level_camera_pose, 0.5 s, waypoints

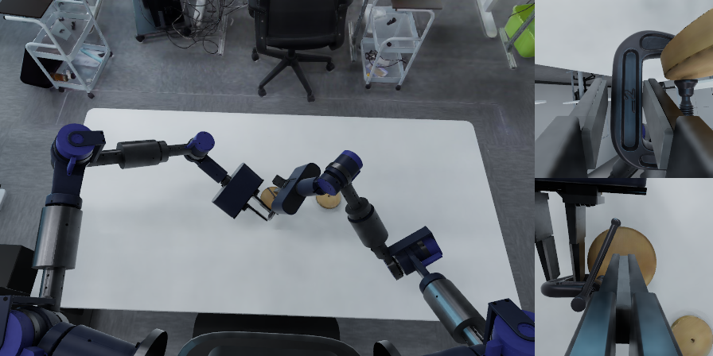R 48 1040 459, -35 88 33, 55 -10 83, 0. L 13 1122 413, 74 49 -46, 58 -11 81, 23. Camera 1236, 1 90 44, 100 -1 0
R512760365465588533555490583000 L503780353574549454558489581023

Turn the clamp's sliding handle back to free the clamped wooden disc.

R507759365465588533554490584000 L503781352573549453559489580000
